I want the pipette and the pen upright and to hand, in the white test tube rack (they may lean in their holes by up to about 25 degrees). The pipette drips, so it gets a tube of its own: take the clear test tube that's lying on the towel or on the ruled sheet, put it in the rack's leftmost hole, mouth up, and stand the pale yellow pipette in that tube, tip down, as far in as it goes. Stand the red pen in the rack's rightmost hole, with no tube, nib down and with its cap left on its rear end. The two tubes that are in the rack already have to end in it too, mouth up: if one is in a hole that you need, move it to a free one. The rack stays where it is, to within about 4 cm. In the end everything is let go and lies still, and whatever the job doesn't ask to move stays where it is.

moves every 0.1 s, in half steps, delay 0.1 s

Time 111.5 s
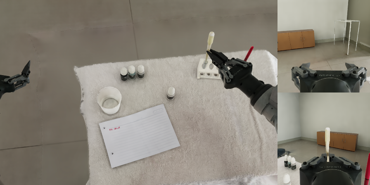C565 R548707381438512578578500562007e601658243 L410717383515527595599502484102e389709220

R501510502
R500510500
R500510500
R500510500
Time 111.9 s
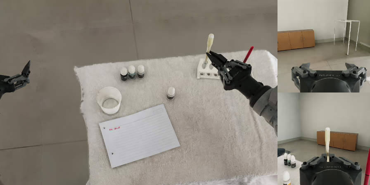C565 R548710381438512578578500562007e600660243 L410717383515527595599502484102e389709220

R498510501
R498510501
R500510500
R501510502
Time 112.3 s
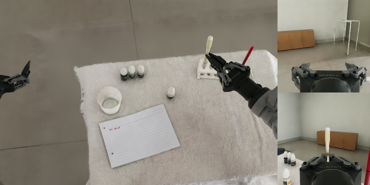C565 R548712381438512578578500562007e600662243 L410717383515527595599502484102e389709220

R501510502
R500510500
R500510500
R500510500
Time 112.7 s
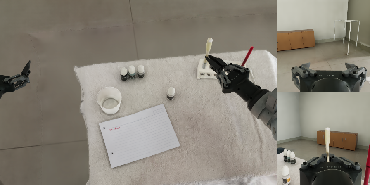C565 R548714381438512578578500562007e599663243 L410717383515527595599502484102e389709220

R501510502
R500512500
R500514500
R500514500
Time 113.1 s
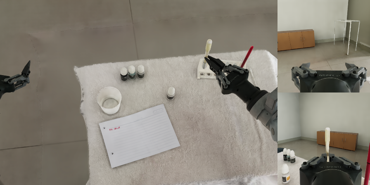C565 R548716381438512578578500562007e598665244 L410717383515527595599502484102e389709220

R500518500
R499522498
R501524496
R500528494
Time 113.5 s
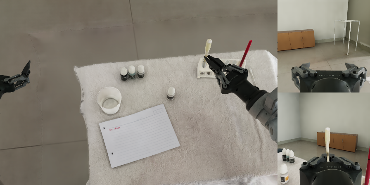C565 R548716382438510578578499562007e597667244 L410717383515527595599502484102e389709220

R500530494
R500500500500500500493
R500500500
hold
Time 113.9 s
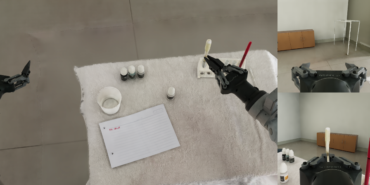C565 R548717382438510578578499562007e597668244 L410717383515527595599502484102e389709220

hold
hold
hold
hold
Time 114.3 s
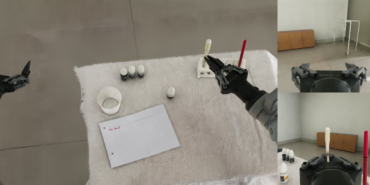C565 R548717382438510578578499562007e597668244 L410717383515527595599502484102e389709220

R500502500500500500515
R500502500500500500515
R506500490500500500512
R512492482
